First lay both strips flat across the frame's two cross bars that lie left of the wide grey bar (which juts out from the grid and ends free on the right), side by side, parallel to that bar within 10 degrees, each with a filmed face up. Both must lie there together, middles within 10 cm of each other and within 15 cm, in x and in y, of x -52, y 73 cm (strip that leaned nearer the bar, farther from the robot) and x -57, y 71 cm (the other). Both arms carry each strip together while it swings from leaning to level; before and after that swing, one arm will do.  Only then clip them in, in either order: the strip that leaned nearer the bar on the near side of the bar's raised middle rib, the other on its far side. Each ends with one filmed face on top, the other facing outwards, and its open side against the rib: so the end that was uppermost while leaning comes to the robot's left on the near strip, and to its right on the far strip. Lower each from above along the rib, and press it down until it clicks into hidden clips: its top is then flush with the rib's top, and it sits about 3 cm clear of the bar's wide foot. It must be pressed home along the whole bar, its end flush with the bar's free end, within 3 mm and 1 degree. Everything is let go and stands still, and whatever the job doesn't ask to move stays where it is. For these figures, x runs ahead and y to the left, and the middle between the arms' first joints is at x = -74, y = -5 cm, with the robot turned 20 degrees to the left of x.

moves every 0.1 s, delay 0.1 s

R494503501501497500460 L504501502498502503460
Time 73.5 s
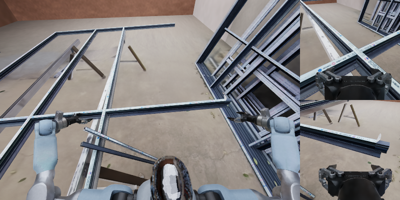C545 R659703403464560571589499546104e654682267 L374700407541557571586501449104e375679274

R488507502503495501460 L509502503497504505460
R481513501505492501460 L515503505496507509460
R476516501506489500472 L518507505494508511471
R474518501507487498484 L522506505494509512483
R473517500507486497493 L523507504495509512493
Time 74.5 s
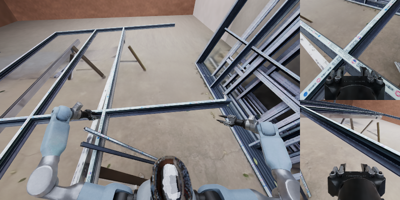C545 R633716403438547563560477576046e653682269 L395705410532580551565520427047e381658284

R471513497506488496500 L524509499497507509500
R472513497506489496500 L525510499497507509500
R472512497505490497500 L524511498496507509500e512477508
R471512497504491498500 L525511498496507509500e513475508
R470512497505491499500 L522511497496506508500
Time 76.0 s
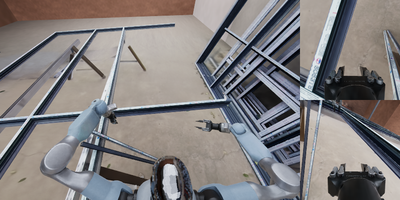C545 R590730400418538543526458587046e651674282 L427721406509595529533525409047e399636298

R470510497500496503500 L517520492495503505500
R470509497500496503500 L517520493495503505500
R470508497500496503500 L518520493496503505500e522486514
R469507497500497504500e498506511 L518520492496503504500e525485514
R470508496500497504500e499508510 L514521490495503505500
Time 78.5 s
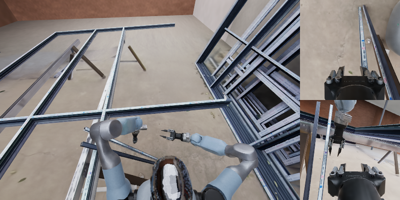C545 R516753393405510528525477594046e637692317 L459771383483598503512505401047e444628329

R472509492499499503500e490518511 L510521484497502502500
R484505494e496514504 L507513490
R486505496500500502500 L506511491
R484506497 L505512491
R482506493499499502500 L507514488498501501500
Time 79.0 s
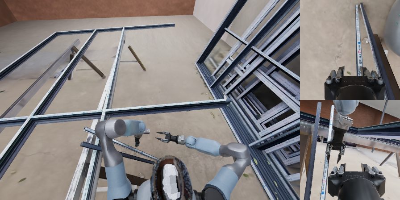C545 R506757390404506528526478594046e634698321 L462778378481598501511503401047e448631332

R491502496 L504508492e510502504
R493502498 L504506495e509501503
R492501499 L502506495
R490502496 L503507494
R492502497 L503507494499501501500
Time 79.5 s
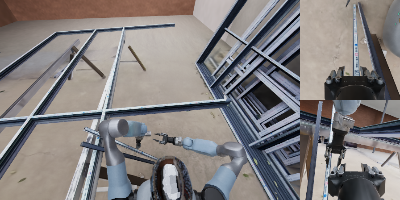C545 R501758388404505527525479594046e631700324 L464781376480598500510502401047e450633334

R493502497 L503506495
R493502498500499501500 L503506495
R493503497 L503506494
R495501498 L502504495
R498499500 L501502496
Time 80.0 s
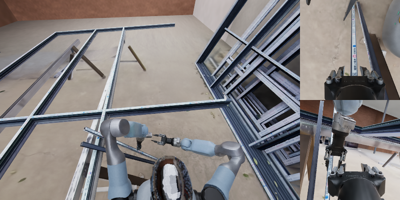C545 R498760387404505526525479595046e630702325 L465783374479598500509502400047e451634335

L501501498
L501501498
L500501498
L500501498
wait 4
L498506500
L497511500
L494518499
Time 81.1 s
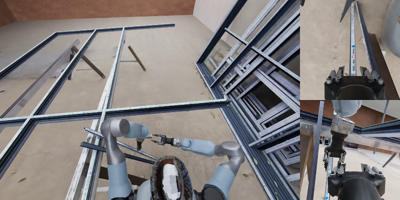C545 R498760387404504526525479595046e629702325 L465787373479598500509502400047e451637337

L492522501
L491524501
L491523501
L493522501
L494521501
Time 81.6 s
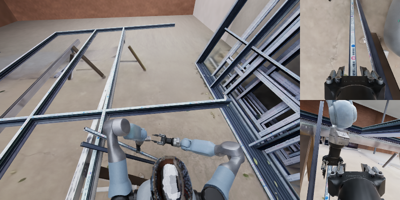C545 R498760387404504526525479595046e629702325 L462797373479598500509501400047e450643342

L496512502500500501460
L497503503500500501460
L499499504500500500465
L499499503500500500480
L499499503501500500480
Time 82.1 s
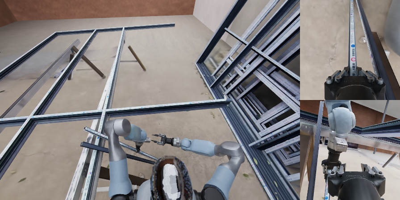C545 R498760387404504526525479595046e629702325 L461800373478598499509501400021e450645343

L499499503501500500480
L497487503
L495474504
L493457509500500500490
L491448508
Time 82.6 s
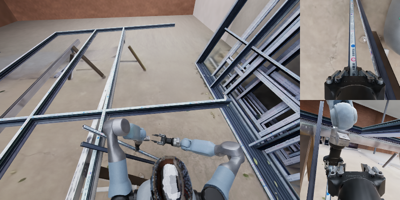C545 R498760387404504526525479595046e629702325 L459791373478598497509499400021e449639339

L488443511499500499490e489466471
L486444510498499499490e488470471
L486444513500500500490
L486443514
L486444513503503500490
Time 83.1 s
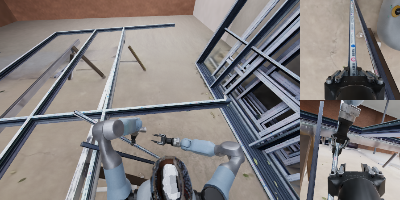C545 R498760387404504526525479595046e629702325 L453763377478597493508495400021e445624324

L485444513504505500490e484478466
L486443512505506500490e480480464
L490443513507507499490
L491443512508508499490
L488443510508509500490
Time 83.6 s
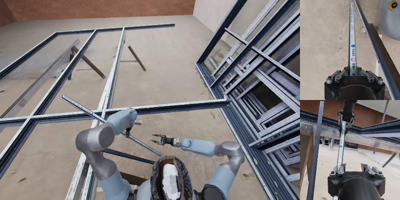C545 R498760387404504526525479595046e629702325 L445733383478597506494505400021e438614305

L488444509508509500490e478490461
L489444509508508500490e476494463
L491443509508507499490
L490441510508507500490
L488441510507506500490
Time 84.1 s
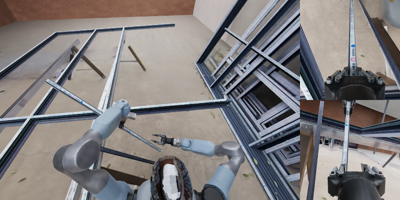C545 R498760387404504526525479595046e629702325 L439708385479596519480514403021e431610290

L487442509506505499490
L488452508505504499490
L490461507504502500490
L495479504
L499491504
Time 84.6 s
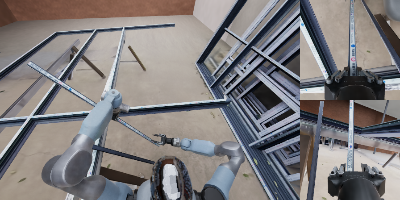C545 R498760387404504526525479595046e629702325 L434688388481595525475520405021e429609282

L501497501
L501498501
L501498501
L501498501
L501498501
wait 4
R495500501
R490499502
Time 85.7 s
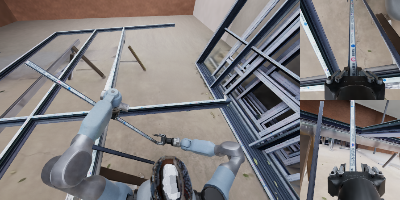C545 R497759387404504526525479595046e628702326 L435687388481595526475520405021e429609282

R483499504
R480501506 Le510496499
R480501506 Le512495498
R481501506 L498500499
R482502506
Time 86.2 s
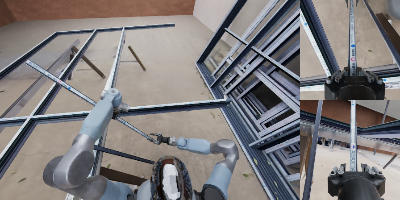C545 R486758390403504526524479595046e623703331 L435687388481595526475521406021e432608281

R483503506
R491503504500501499460
R498502502500501499460e496496504
R501503500500501499466e498496502
R501502500500500500479
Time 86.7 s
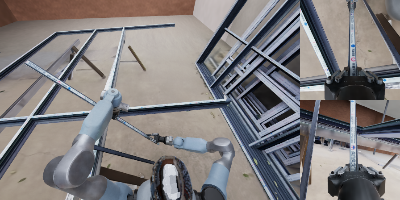C545 R483759391404504527525479594021e620704334 L435687388481595526475521406021e431608281

R501502500500500500479
R501502500500500499479
R501497501501502497490 L493500501502502498490
R502492503503504495490 L486500501504503497490
R499485503505504493490 L477500500505503495490e481506482
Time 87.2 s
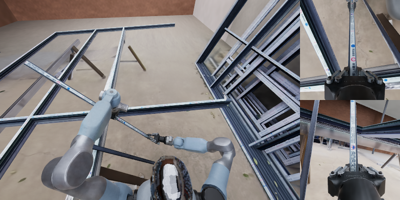C545 R483756392405507531528474593021e621700334 L431687389486594530472525407021e427609277

R498481502506504492490 L472499499506503495490e477508479
R494478500506503492490 L468499496506502495490
R492479499505502493490 L468500495506501495490
R491479499505501494490e497475504 L468500494506500495490
R490478499505500494490e495475504 L468500494505499495490
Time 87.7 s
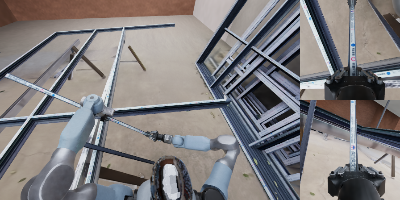C545 R480747393408517536528462588021e621690334 L417687387497592540472538412021e414616268

R488479499505500493490 L468500494505499495490
R487478499505500493490 L468501494505499496490
R486477500506500494490 L468500494506499496490
R486477500506501494490 L468501495506499495490
R486477500506501493490 L468503495507499495490
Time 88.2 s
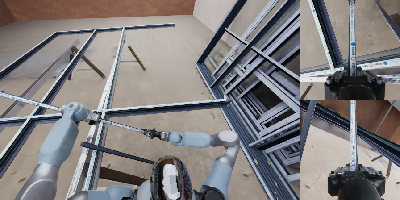C545 R474738393411525539524452585021e618680336 L404687384505588548476547415021e404624259

R486475500507501494490 L467502496508499495490
R485474501509501494490 L468503497508499495490
R484475501509501493490 L468505498509499495490
R484473503510501493490 L468506500510500495490
R484472503512502493490 L469506501511500494490
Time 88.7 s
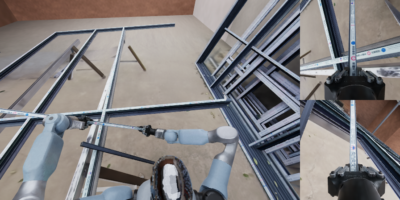C545 R467727395416530545519438576021e612670339 L389690383513578561481562424021e393638249

R484472503514502493490 L469508502513500494490e479540481
R484472503515502493490 L470510503515500494490e481542482
R485473505516502492490 L473512506516500493490
R484473505517502492490 L474513507516500493490
R485475505517502493490 L476514509517500493490
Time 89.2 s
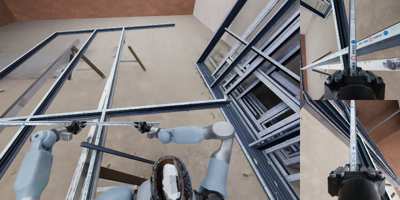C545 R461715399424529558511418555021e601659341 L376694386523557579488582445021e385656241

R485477504517502493490 L478515510517500493490
R487481505517501493490 L481517512516499493490e490529499
R488484505517501493490 L484518512516499494490e491527502
R493490503511501496490 L491512508510499496490
R494494501508500497490 L493511506506499497490
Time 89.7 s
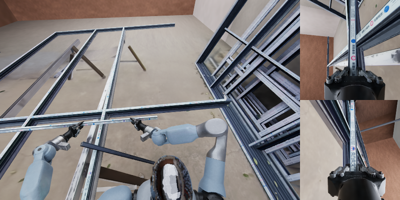C545 R455707401429521567502405531021e590652342 L368702392527531591498595469021e381667240

R495493503509500497490e485487498 L494509508508500497490
R495496502508500497490e483486498 L494513507507500497490
R495496502507500498490 L495510506506499497490
R496496501505500498490 L496507504504499498490
R497497500503500499490 L497507504503499499490
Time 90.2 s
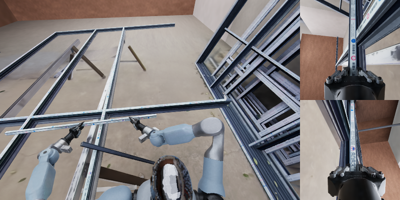C545 R453706403430516570497402520021e585648342 L366706395528519594502598480021e379671243

R497498500503500500490 L497506504
R497501501503500500490 L497507504502500499490
R496501501503499499490e491496500 L497508503
R497500500e492494499 L498507502501499499490
R498497500502500500525 L499503501501499500526
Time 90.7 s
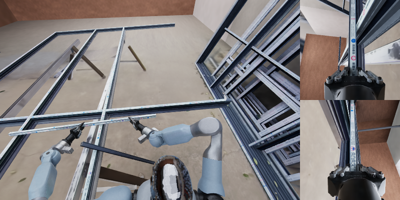C545 R453707404430515570496401516021e582648343 L365709396528515595504599484021e379673244

R499498500501500501525 L499501501501500500526e499505500
R499499500500500500521 L501501501500500500522e499505500
R500501500500500500506 L501501502500500500507
L502501501
L502501501
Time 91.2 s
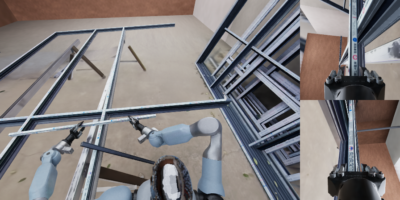C545 R452706404430513570496401515044e581647342 L364709396527514595504599485045e378674244

hold
hold
hold
hold
hold
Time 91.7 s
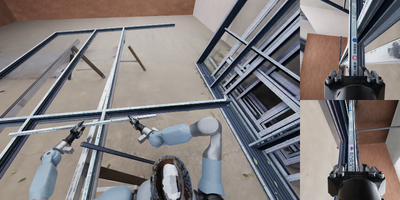C545 R452706404430513570496401515044e581647342 L365709396528514595504599484045e378674245

hold
hold
hold
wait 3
R501499495497499500500 L501499494496500501500
R502498491494498501500 L501499488491499503500
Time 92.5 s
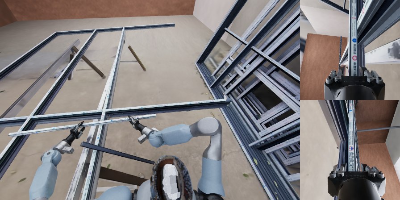C545 R453707402430516569496402518044e584647341 L365710395528519594502598479045e379672243

R502493487491496502500 L502491482487499505500
R503492484489495503500 L507490480484500507500
R504491484489495503500 L511486483484502508500
R504493485488495502500 L514487485484503508500
R504493487488496501500 L515487488485504509500
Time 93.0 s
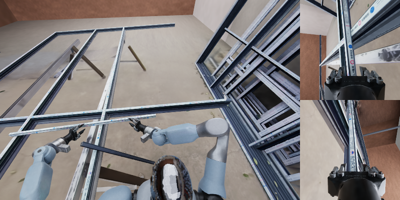C545 R454706395424526560497407536044e591645338 L369707386525547584491588454045e382666239

R504493489489496501500 L516487489485504509500
R504495489488496501500 L518488491485505509500
R506496491488496501500 L520488492484505509500e494499517
R506495493489496501500 L522490493484505509500e492503522
R507497495488496501500 L524489495486505508500
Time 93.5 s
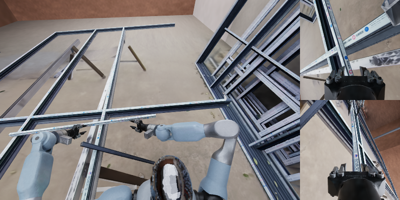C545 R458707389420539545493419558044e600644334 L380703379520576561470564429045e382660246

R507498495488496501500 L526491495486505508500
R508498496489497501500 L528495494485505508500
R508500496489496501500 L529498495486504508500
R508502496488496501500 L530501494486504508500e523445519
R510505498488497501500 L530505493487503507500e530439517
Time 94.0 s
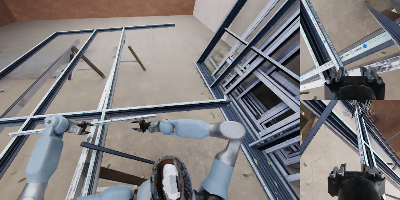C545 R461709386417546531490432573044e605646332 L393701375513590541459542419045e384651257

R510505497488496501500 L527509492487502508500
R511508497488496501500 L528512493488501506500
R512509498488497502500 L529511494490501505500e529462518
R514512497488497502500 L528513493491500504500e531463516
R514512498488496502500 L524516492491499505500
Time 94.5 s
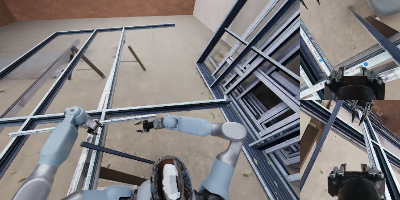C545 R468715382414550512484451586044e610652333 L407706371502598521454520413045e398629265

R514513498489497503500 L525518493493499504500
R514513499490498503500 L527518494494499503500
R513514496490497502500 L526519493495498502500e525479513
R513513497491497503500 L525519493496497502500e526479513
R513513498491498503500 L521520491495496503500
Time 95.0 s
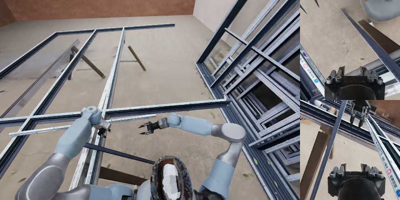C545 R473721380412547499481465592044e613658334 L419713368497599514458511410045e408620271

R514515498491498503500 L523522492496497502500
R513513497492498504500 L523522494497497501500
R513514497492499503500 L523522493497496501500
R512514496492498503500 L522523493498496501500
R512513496493498504500 L522523493498497501500
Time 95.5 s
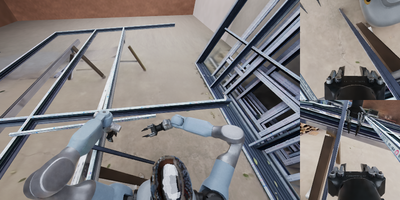C545 R480729377410541489478478595044e616666335 L429724365494599509465506407045e414616277

R514515497493499504500 L521524492498496501500
R513515496492499504500 L520524493499495501500
R512514496493498504500 L519525492499495501500
R513514496494498503500 L519525492499496501500
R513514496493499503500 L519526493500496500500
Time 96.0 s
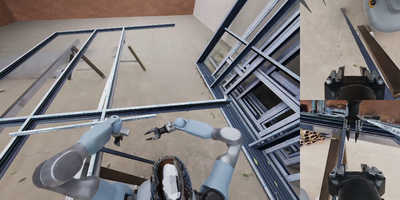C545 R486737374408533481476489596044e619674335 L439736362492599508474505404045e418615284

R513514496493499504500 L519526493500495500500
R513515496493499504500 L518526492499495501500
R513515496494499504500 L518526492500495501500
R512515496494499504500 L518527492500495500500e503505521
R512515496493499504500 L518527492500495500500
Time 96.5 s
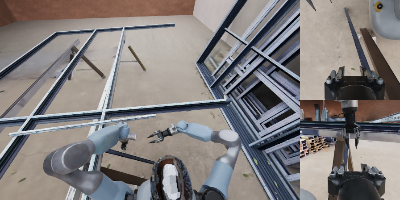C545 R492744371406524475474499597044e620683335 L448749359490599509484507402045e421615294

R513515496494500504500 L517527493500495500500
R513515496494500504500 L516527493500495500500
R513514495494499504500 L516527493500495501500e522501527
R512514495494499504500 L517527493500495501500e530498528
R512514495494499504500 L514528494500495501500
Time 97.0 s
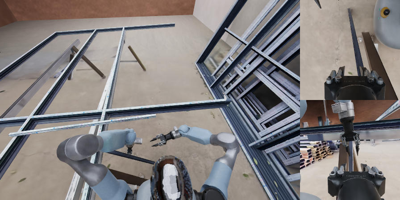C545 R497752367406514471472509595044e621692335 L456762357489599510495509401045e427618306

R512515495494499504500 L514528493500495500500
R512514496494499504500 L515528494500495500500e527507529
R511514496494499504500 L516528494499495501500e535506530
R510513496494499504500 L511526496499496502500
R509511497495499503500 L511522499
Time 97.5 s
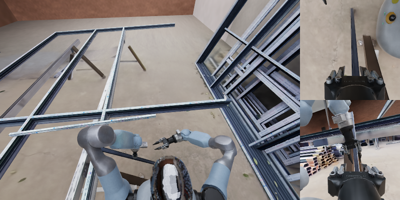C545 R503760363406504467468518593044e620700334 L463775355487599509505510401045e438621318

R507508498496500503500 L510517500500498500500e517509518
R503503501 L506510500e516503510
R503503500499499501500e495499504 L504508501
R503501500499499502500e494498505 L504509502499499500500
R504504499498499501500 L506509501
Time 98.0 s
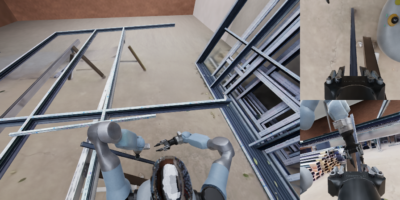C545 R505763362406499466466522592044e619704335 L466781354487599508507509401045e443625325

R504504499 L506508502
R504504499498499501500 L505507501500499500500
R504503499 L505507501
R503503500498500501500 L505507502499499501500
R502501501 L504506501
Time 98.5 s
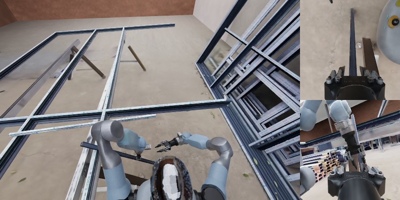C545 R507765361407497465465525590044e617706335 L468785354486599507509508401045e445628328

Re497497503 L503503502
R500498501e497495503
hold
R501498501
R501498501
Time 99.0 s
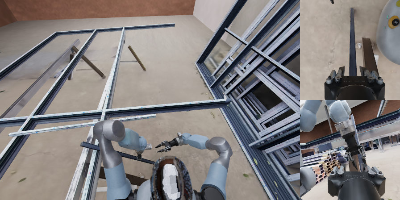C545 R507765361407496464465525590044e617706336 L468785355486599507509508401045e446629330

R500498501
R500498502
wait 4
L499505500
L498511500
L498519499
